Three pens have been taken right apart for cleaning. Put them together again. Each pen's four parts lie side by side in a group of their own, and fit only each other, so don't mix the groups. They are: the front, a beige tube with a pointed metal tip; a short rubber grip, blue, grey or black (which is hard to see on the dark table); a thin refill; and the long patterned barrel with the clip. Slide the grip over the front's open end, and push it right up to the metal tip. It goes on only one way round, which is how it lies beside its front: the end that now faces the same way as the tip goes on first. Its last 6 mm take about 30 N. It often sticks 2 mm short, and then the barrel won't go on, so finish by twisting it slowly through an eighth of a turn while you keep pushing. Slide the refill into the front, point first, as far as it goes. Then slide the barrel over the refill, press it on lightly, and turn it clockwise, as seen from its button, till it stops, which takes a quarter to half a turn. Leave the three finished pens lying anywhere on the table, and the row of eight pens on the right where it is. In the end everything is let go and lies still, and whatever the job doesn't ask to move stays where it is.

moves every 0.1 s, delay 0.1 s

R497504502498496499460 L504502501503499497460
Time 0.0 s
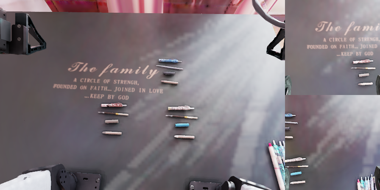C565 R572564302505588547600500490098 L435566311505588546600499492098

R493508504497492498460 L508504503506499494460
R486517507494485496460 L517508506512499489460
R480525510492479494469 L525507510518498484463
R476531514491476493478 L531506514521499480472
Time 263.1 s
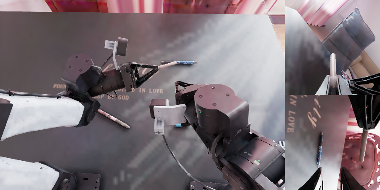C565 R522602301475553581485415551022 L508595315595501531521425437009

R513534474467504494500
R513531474468505495500
R514529474469505495500
R513528473469506496500
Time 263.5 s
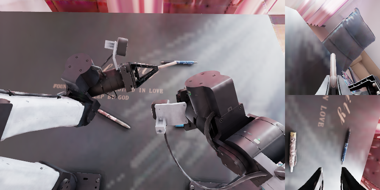C565 R525608298482574564483433572022 L508595315595501531521425437009

R513527472469507496500
R512527472469507496500
R512526472469508496500
R513526472469508496500
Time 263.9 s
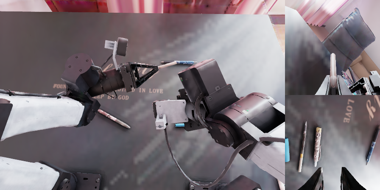C565 R527615294490589544485455588022 L508595315595501531521425437009

R512524472469509496500
R511522472471508496500
R509520473474508497500
R509517474477507497500
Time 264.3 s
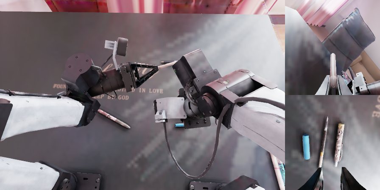C565 R529621291497598522490478597022 L508595315595501531521425437009

R507511477482506498500
R506509479486505499500
R506508481488504499500
R506510481488504499500
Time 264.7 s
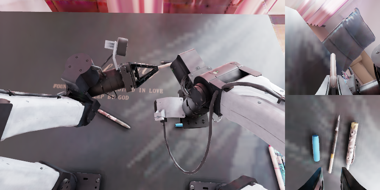C565 R530624289499599512493488599022 L508595315595501531521425437009

R506512481487504498500
R506511482488503499500
R506508482489503499500
R505505483491502499500
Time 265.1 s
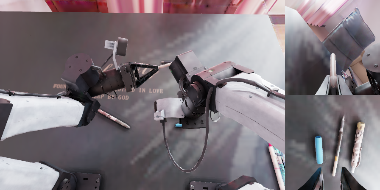C565 R530627289500600507495493600022 L508595315595501531521425437009

R504503483492502500500
R504503484492502500500
R505503484492502499500
R505503484492502499500
R505503485492502499500
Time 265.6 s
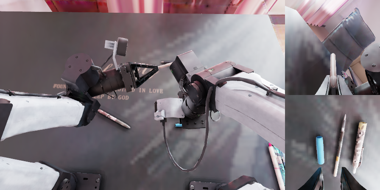C565 R531627288500600506496494600022 L508595315595501531521425437009

R504503488494501499500
R503502491496501499500
R501501495
R501501497
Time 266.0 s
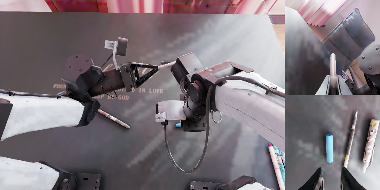C565 R531628285501600500497500600022 L508595315595501531521425437009

hold
hold
hold
R500506500
R501511500
